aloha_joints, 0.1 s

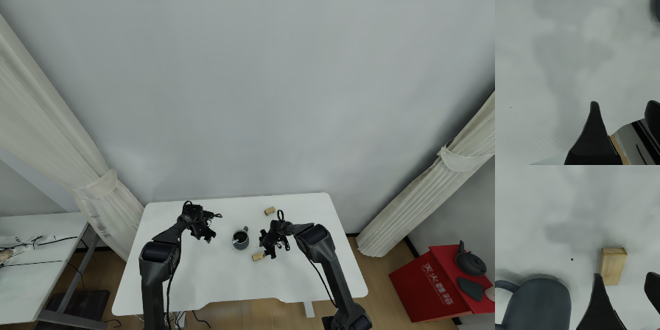R joints 23 138 -77 29 34 75, 345 -82 62, -7 26 -96, -97 -26 0, 45. L joints -11 124 -87 -3 61 13, 386 207 162, -10 -5 -99, -41 -91 8, 49. Camera -43 17 1117, 68 -4 -73, -8 -100 -1
[-0.191, 2.163, -1.515, -0.048, 1.060, 0.235, 0.49, 0.404, 2.403, -1.344, 0.503, 0.598, 1.307, 0.45]

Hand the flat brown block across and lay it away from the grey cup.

[-0.199, 2.154, -1.505, -0.053, 1.056, 0.192, 0.47, 0.409, 2.416, -1.348, 0.510, 0.595, 1.302, 0.46]
